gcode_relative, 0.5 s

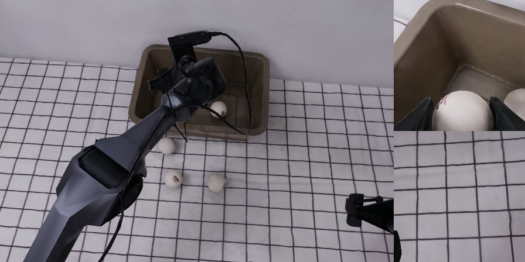R 274 -293 144, 49 1 -87, 1 -100 0, 100. L 560 125 93, 55 40 -73, 46 -88 -13, 39. Camera 2 8 815, 50 5 -86, 11 -99 0

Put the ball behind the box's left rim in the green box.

T1 G91 G1 X0.0 Y0.0 Z0.0 A0.0 B0.0 C0.0 S100.3
T2 G91 G1 X-0.5 Y2.7 Z-39.4 A1.8 B-1.1 C1.4 S34.7
